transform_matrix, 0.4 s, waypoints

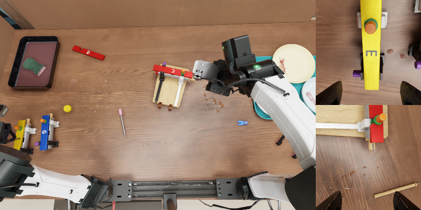R 366 -138 178, 39 20 -90, 90 -29 33, 52. L 183 591 131, -5 4 -100, 2 -100 -4, 59. Camera 63 38 795, 33 2 -95, -2 -100 -3
right matrix: 0.191 0.899 0.395 0.366 0.936 -0.288 0.203 -0.138 0.296 0.331 -0.896 0.178; gripper: 0.052
left matrix: 0.999 0.016 -0.048 0.183 0.018 -0.999 0.042 0.591 -0.047 -0.042 -0.998 0.131; gripper: 0.059

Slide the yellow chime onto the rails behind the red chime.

right matrix: 0.191 0.899 0.395 0.366 0.936 -0.288 0.203 -0.138 0.296 0.330 -0.896 0.178
left matrix: 0.999 0.036 -0.004 0.189 0.036 -0.999 0.002 0.595 -0.004 -0.003 -1.000 0.115; gripper: 0.060
